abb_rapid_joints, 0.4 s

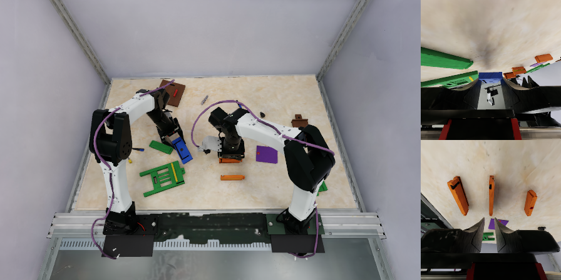R joints 42 106 78 -60 -2 -49, 253 -107 69, -3 5 -100, 100 1 -3, 24. L joints -13 123 92 -65 23 -36, 325 142 51, -20 -38 -91, 45 -86 26, 46. Camera -108 -19 862, 48 3 -88, 0 -100 -3
T_ROB_R: MoveAbsJ [41.8,106.0,77.8,-60.3,-1.8,-49.0], vmax, fine, tool0;
T_ROB_R: g_MoveTo 23.6;
T_ROB_L: MoveAbsJ [-13.2,123.4,92.3,-65.3,23.3,-36.3], vmax, fine, tool0;
T_ROB_L: g_MoveTo 45.9;

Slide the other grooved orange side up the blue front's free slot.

T_ROB_R: MoveAbsJ [41.9,104.5,78.1,-60.3,-1.1,-48.9], vmax, fine, tool0;
T_ROB_R: g_MoveTo 23.8;
T_ROB_L: g_MoveTo 34.1;
